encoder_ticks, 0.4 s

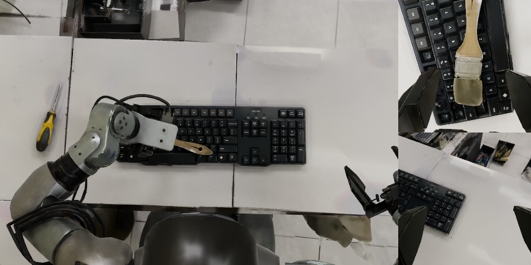R joints 9 -38 -68 -49 16 73 83, 177 -275 242, 74 34 -58, 41 -91 -1, 82. L joints -42 60 -40 -21 6 35 -78, 217 120 81, -9 -33 -94, -98 22 2, 64. Camera 164 13 878, 8 1 -100, 4 -100 -1
2156,1612,1276,1492,2228,2880,2998,82,1573,2734,1598,1804,2114,2452,1166,64

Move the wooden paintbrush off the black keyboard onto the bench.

2156,1612,1276,1492,2228,2880,2998,82,1586,2708,1581,1859,2130,2404,1193,64
